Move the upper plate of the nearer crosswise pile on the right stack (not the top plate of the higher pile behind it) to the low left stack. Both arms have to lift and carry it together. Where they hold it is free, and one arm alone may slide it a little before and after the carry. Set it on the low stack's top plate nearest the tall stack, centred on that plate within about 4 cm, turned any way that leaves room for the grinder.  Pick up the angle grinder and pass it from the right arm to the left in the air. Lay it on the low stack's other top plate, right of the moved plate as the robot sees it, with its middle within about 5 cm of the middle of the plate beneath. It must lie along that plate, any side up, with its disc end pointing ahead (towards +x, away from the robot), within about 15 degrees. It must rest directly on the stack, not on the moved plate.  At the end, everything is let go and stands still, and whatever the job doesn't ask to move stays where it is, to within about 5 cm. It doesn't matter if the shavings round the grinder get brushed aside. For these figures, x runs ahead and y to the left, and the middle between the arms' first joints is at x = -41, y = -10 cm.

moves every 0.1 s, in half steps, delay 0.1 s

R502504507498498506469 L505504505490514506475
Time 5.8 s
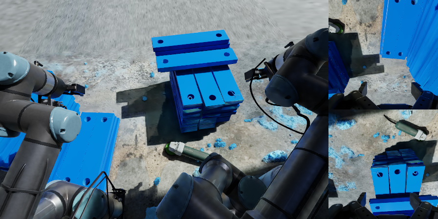C556 R595643380497588548400499496088 L409644367496588547400498495087

R502506515497496510469 L509508513483526510474
R504510522498494516469 L514510518474540514474
R505510528497494518490 L515514523469548514490
R506512531497494520484 L516514525465552513481
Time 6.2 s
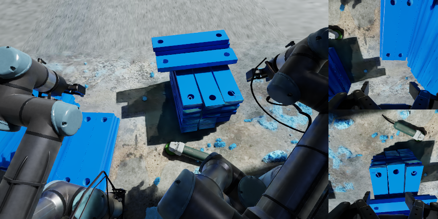C556 R595643381493588547400495495065 L410645368497591541400495504074

R506512533498494522500 L517516527464556511500
R508512533498494522500 L519516528462556509500
R508512533498492522500 L519516528464558505500
R507512535500492523500 L519516528465558501500
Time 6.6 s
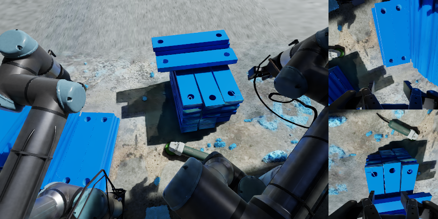C556 R596645385484588546401486493056 L412647371500596528404492527062

R507512535500492525500 L521516530465560499500
R507514537500494525500 L521516530464560494500
R509514538501494525500 L521518530465560493500
R509514538501494525500 L523518531466558487500
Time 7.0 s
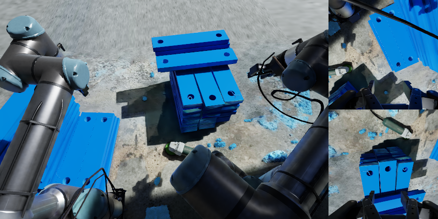C556 R596647389474586545403477489056 L415649374505599512414498551062

R509514538503494528500 L522518533467558485500
R508514539503494528500 L522518533468558479500
R508514539503494528500 L524518533469556477500
R509514542505494528500 L524518535470556471500
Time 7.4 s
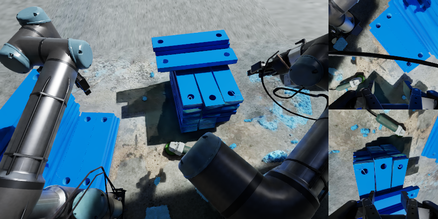C556 R597649393464582544407466487056 L418652378511599496429511570062

R509514542505496528500 L524518535471554469500
R509514542505496528500 L524518535474550466500
R509514542505496528500 L526518536475548462500
R509514542507496529500 L526518536477544461500
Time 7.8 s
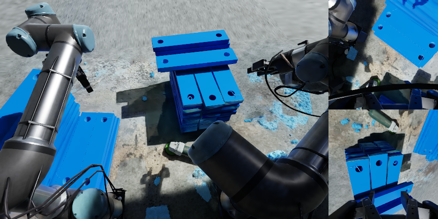C556 R598650398454576545412456484056 L421654382521596480449528581062

R509514544507498529500 L526518536478542459500
R511514544507498529500 L525518538481538455500
R511516544507498529500 L525518538483536454500
R511516544507500529500 L525518538486532453500
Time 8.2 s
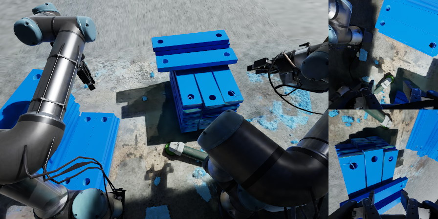C556 R599652403445570546417447482056 L423656386530590468468541585062

R511516542509500529500 L525518538486528453500
R511514542509500529500 L525518538488524451500
R511514542509500529500 L525518538490520452500
R511514542509502529500 L524518540490518452500
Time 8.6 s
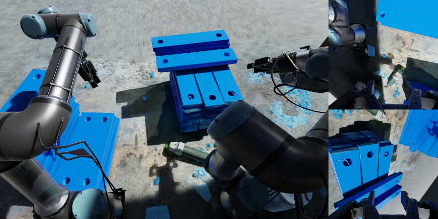C556 R600654408436560548425437480056 L427658390543579457491552585062

R511514544509502527500 L524518540492514452500
R511514544509504527500 L524518540494510453500
R511514544509504527500 L524518540494506453500
R511514542509504527500 L524518540496504453500
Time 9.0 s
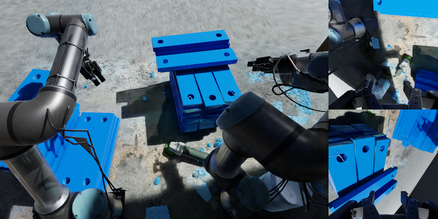C556 R601656414430550550433429478056 L430660395555567451507555583062

R511516542507504527500 L524518540496500453500
R511516542507506527500 L524518540495498455500
R511516542508506525500 L524518540497496456500
R511516544508506525500 L524518542497492458500
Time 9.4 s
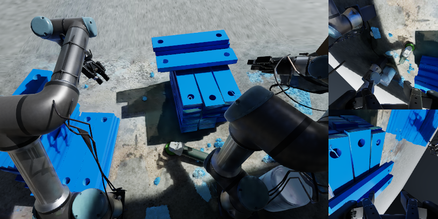C556 R602658419426540553441423476056 L433662399566554449518555582062

R511516544508508525500 L524518542496490460500
R511516544508508525500 L524518542498488462500
R511514544508508525500 L524518542497486464500
R511516544508508525500 L524518542497482466500
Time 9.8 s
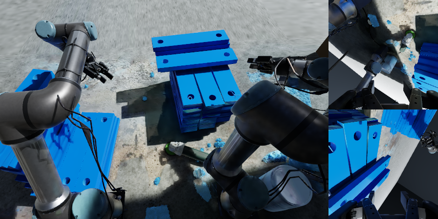C556 R604660424424531557449418475056 L436665404576541451525552582062

R511516542506508524500 L522518541496482468500
R511516542506510522500 L522520541494478469500
R511516544504510522500 L522520541493478471500
R511516544504512522500 L522520541493476473500
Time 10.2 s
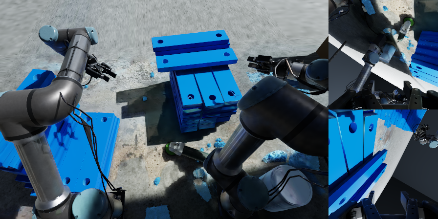C556 R605662429423521560456414475056 L439666409585530456526550583062

R511516544504512522500 L524520542490476475500
R511516544504512522500 L524520542489474478500
R511516544503512521500 L524522542489472480500
R511516542503512519500 L522522541488472482500
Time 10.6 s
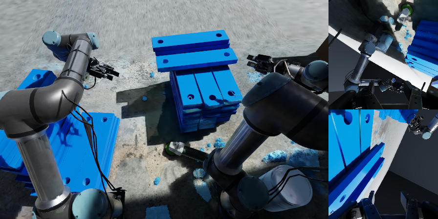C556 R606664434424513564463410475056 L442669414591519464523550583062

R511516542501512519500 L522522541486472484500
R511516542501514519500 L522522541483472485500
R511516542501514519500 L522520541483472487500
R511516542501514519500 L522520541480470488500
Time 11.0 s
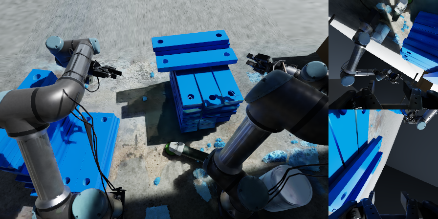C556 R607665439427507568469408476056 L445671419596510474517554583062

R511516544500514516500 L522522541478470490500
R511516544500514516500 L522522541478470490500
R511518544498516516500 L522522541475468491500
R511518544498516516500 L524522542473468493500
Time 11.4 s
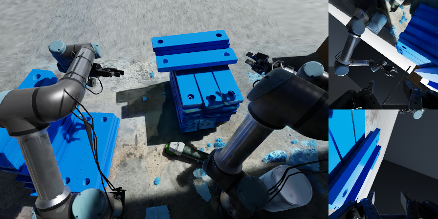C556 R609667444431501572475406478056 L448673423599504486509560579062

R511518542496516515500 L524522542473468493500
R513518543494516513500 L524522542472468495500
R513518543494516513500 L524522542472468497500
R513518543492516512500 L524524542473468499500
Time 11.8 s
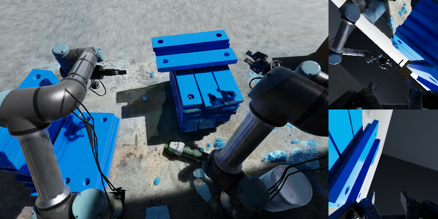C556 R610669449436498577480404480056 L450675428600500499501568573062

R513518545492516512500 L522524541473468499500
R511520544492516512500 L522522541475468501500
R511520544491516510500 L523520539477468502500
R511520544491516510500 L523520539481470503500
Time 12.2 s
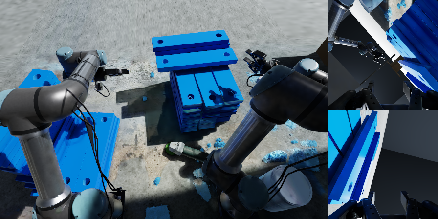C556 R611671454441497581484403485056 L453678433599500512492576564062

R511520544489516510500 L523520539482472504500
R511520544489516510500 L523520539486474507500
R511518542488516507500 L523518539486476507500
R513518543488516507500 L523518539490476506500
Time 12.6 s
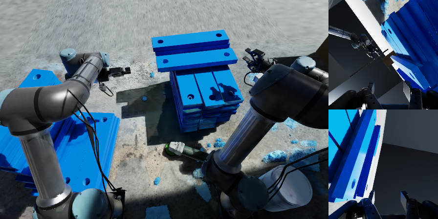C556 R613674459447498585487401490056 L456681438597503524483581556062

R513520543486516507500 L524520540492478506500
R513520543486516505500 L524520540493478504500
R511520542486514505500 L524520540495480505500
R511520542484514504500 L523518539491480502500
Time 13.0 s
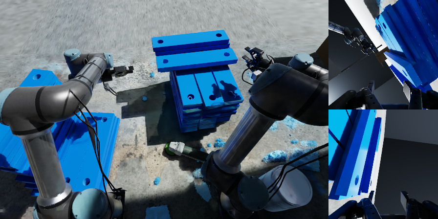C556 R614676464453501588489401496056 L459684443594507533476583551062

R511520544482514504500 L523518539489482501500
R511520544482514504500 L523518539488482499500
R511520542483514502500 L523518539486482498500
R511520542481512501500 L523518539485482496500
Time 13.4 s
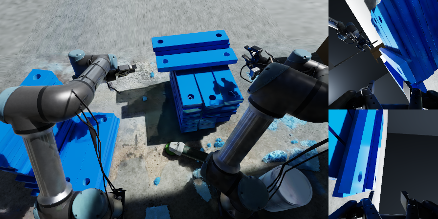C556 R615678470458507591491400503056 L461686448591509540472585545062

R511522542480512499500 L523518539481482495500
R511522542480512499500 L524518540479480492500
R511522542480512499500 L523518539477482492500
R509520542480512499500 L524518540478482488500
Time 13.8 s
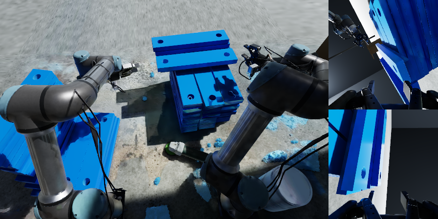C556 R617680475463514592491401512056 L464689453588511546470588536062

R509520542478510498500 L523516539477482486500
R509520542478510498500 L523518539477482486500
R511522542476510496500 L523518539476482481500
R509522542476508496500 L523520537476482481500
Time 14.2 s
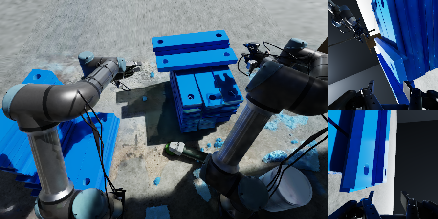C556 R618682479467521592491402519056 L466691457585511551472592527062

R510520540476508496500 L523520537477484479500
R508516531483506495500 L519518530480486482500
R507516529486504496500 L517516527482488483500
R507514527492502498500 L516516525484490481500
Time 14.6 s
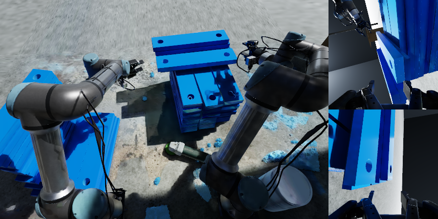C556 R619685484471531590490405530056 L469693462582509557479597515062

R505514526 L514514525484490481500
R505512526 L514514525486492482500
R506512524 L513514522488492482500
R504510524 L513512520490494485500
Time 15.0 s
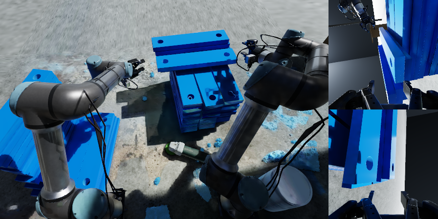C556 R620686487472534590490406532056 L471694464580507559485598509062

R504510522 L512512518491496487500
R503510519500498500500 L510512517493496488500
R504508518 L510510515494498490500
R504508516 L508510515496498491500
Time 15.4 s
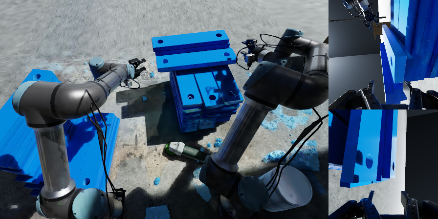C556 R621687490472534590490406532056 L472695467579504561492600504062

R503508513 L509508513496498493500
R503506513 L508508510498498493500
R501506511 L508508510497498495500
R501506511 L506508510
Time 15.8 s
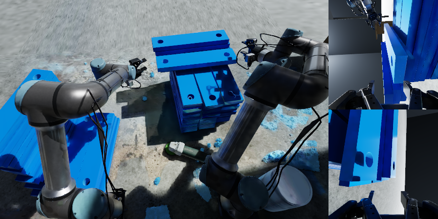C556 R621688491471534590490406532056 L473696468579503562495600502062

R501506511 L506506508497498495500
R502506509 L504506507
R502504509 L504504507
R502504509 L504506507497498495500
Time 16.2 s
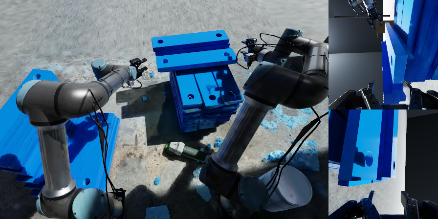C556 R621688492471534590489406532056 L474697469578502562496600501062

R500504508 L504506507
R500504508 L504506507
R500506508 L504506507497500495500
R502506507 L504506507
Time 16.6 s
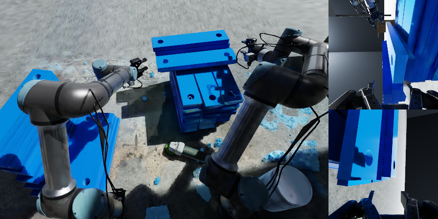C556 R622689493471534590489406532056 L474697470578501563498600500062

R502506507 L506504508
R502506507 L506504508
R500504506 L505504505
R501504504 L503502505
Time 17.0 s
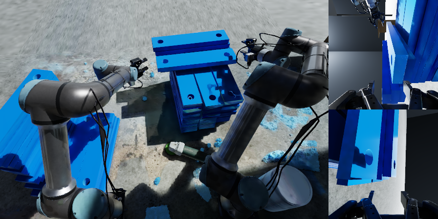C556 R622689494471534590489406532056 L475698471578501562500600500062

R499502504 L503502503
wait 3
R499514502
R498526501
R498536501
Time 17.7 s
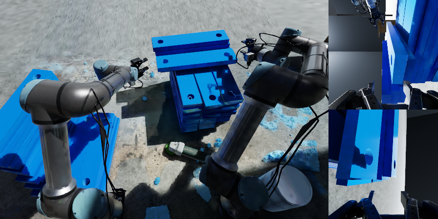C556 R622690495471534590489406532056 L475698471578500562500600500062

R496544499
R496536499
R494536498
R492534498
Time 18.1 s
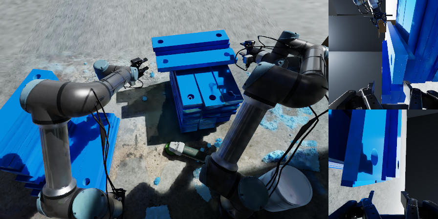C556 R621694495471534590489406532056 L475698471578500562500600500062

R492530498
R486524498
R482518497
R478514496
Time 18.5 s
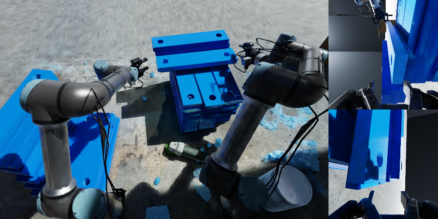C556 R620697495471534589489406532056 L475698471578500562500600500062

R478508496
R479502494
R481500493
R483498493
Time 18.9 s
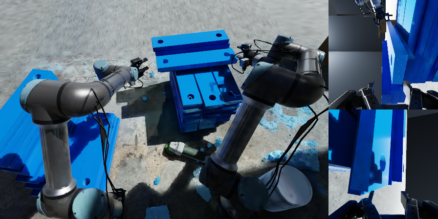C556 R618699494471534589490406532056 L475698471578500562500600500062

R484498491
R486496492
R488496492
R487498494
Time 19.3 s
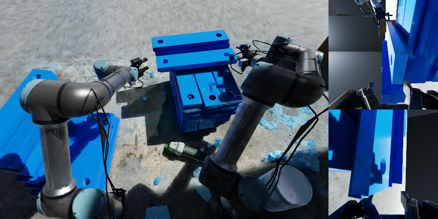C556 R617699494471534590490406532056 L475698471578500562500600500062

R487498494
R487498494
R487498494
R487498494
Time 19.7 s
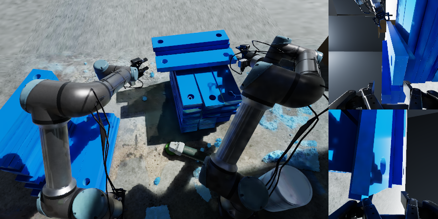C556 R616699493471534590490406532056 L475698471578500562500600500062

R487498494
R487498494
R488498492
R488498492
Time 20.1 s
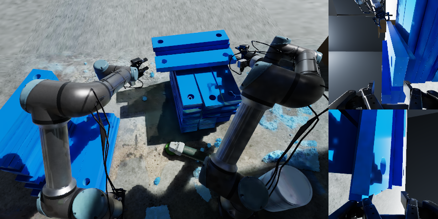C556 R615699492471534590490406532056 L475698471578500562500600500062

R488498492
R487498494
R487498494
R489498495
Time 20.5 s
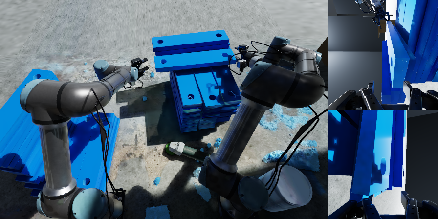C556 R614699492471534590490406532056 L475698471578500562500600500062

R491498495
R491498495
R492498498
R492498498
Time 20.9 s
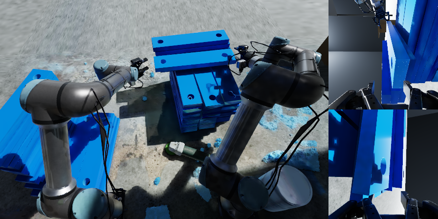C556 R613699491471534590489406532056 L475698471578500562500600500062

R494498498
R494498498
R494498498
R494498498
R494498498
R494498498
R494498498
R496498499
R496498499
R496498499
R496498499
R496498499
R502508492498504499500 L503506503
R506516487498510499500 L507512506
R511526482498516499500 L510518509
R516532479500522500500 L513524512
R519534476500524500500 L515528514
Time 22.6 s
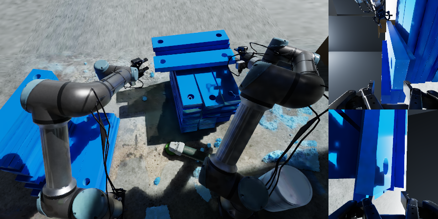C556 R613701490474535590491406533056 L476699472578500562500600500062

R521536477500526500500 L517528515
R515534475500524500500 L517530515
R509534475500524500500 L517530515
R493524479500518500500 L517528515
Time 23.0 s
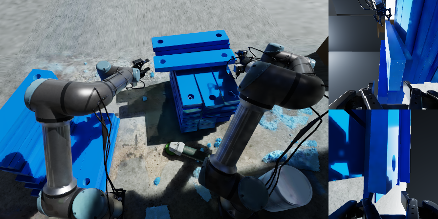C556 R615705487483535592494406534056 L477702473578500562500600500062

R479516486500512500500 L519528515
R468508489500506500500 L521524516
R460504493 L522522518
R468500496 L517516515
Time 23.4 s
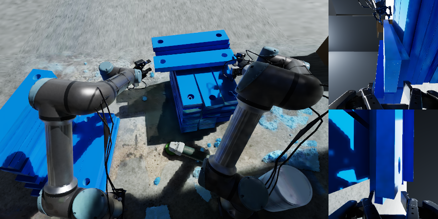C556 R614707486489535593496406535056 L479704475578500562500600500062

R468500497 L517512515
R468498497 L517510515
R471498499 L515508512
R472498497 L517506513
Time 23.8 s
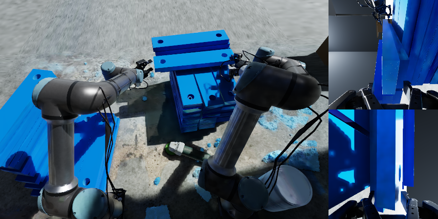C556 R609708485489535593496406535056 L481706477578500562500600500062

R472498497 L517506513
R474498497 L517506513
R478498498 L514504510
R480498499 L514504510
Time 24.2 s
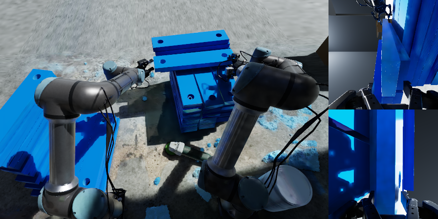C556 R605708485489535593496406535056 L483706478578500562500600500062

R482498499 L512504509
R482498499 L512504509
R482498499 L512504509
R484498498 L510504509
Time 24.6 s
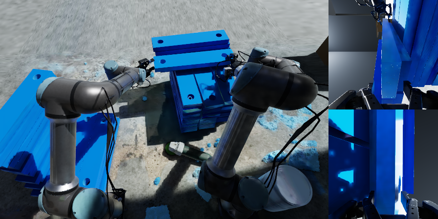C556 R603708485489535593496406535056 L485706479578500562500600500062

R488498499 L509506506
R490498499 L507506506
R490498499 L507506506
R490498499 L507504506
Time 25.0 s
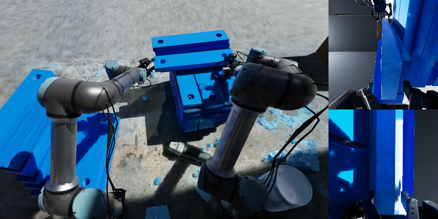C556 R601708485489535593496406535056 L486706480578500562500600500062

R490498499 L507504506
R490498497 L507504506
R492498498 L507504506
R492498498 L507504506
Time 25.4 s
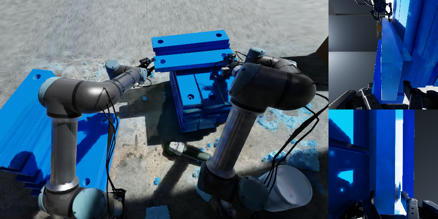C556 R599708484489535593496406535056 L486706480578500562500600500062

R494498498 L507504504
R494498500 L505504503
R494498500 L505504503
R496498501 L505504503
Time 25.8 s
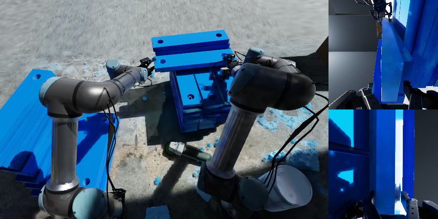C556 R598708484489535593496406535056 L487706481578500562500600500062

R496498499 L505506503
R494498498 L505506503
R494498498 L505506503
R494498498 L505504503
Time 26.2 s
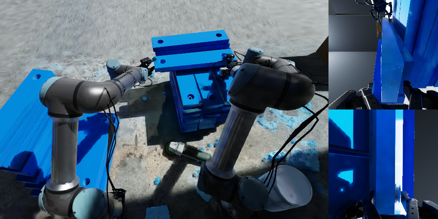C556 R597708484489535593496406535056 L487706481578500562500600500062

R496498499 L505504503
R498498499502502501460 L503504503500500500460
R498498499502502501460 L503504503500500500460
R500498500502502501460 L501504502500500500460
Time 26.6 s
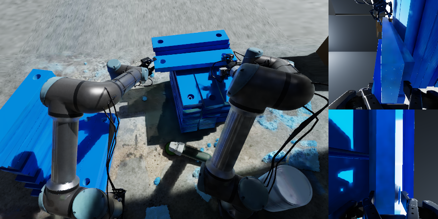C556 R597708484489535593496406535056 L488706481578500562500600500062

L501504502
R502500501500500500460 L501504502500500500460
R502500501500500500460 L501504502500500500461
R502500501500500500460 L501502502500500500466
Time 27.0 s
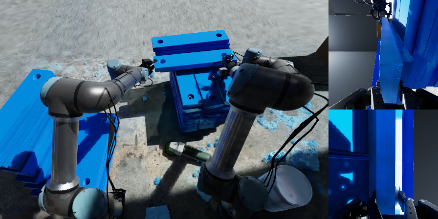C556 R597708484490534593497406534045 L488706482578500562500600500035

L502502501500500500466
L502502501500500500466
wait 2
R502496492 L500498492496500499490
R502492484 L502496484492500498490
R501482480 L501490480486500498490
R500472475 L500486475480502499490
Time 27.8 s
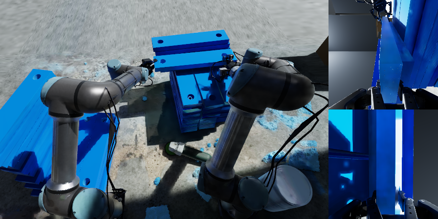C556 R597707483490534593497406534045 L488706482578500563500600499035

R500466477 L500480477474502497490
R499460479501498498460 L499476479472502497490
R498456483501498498460 L498472483470500496490
R498456485501498498460 L498470485470500496490
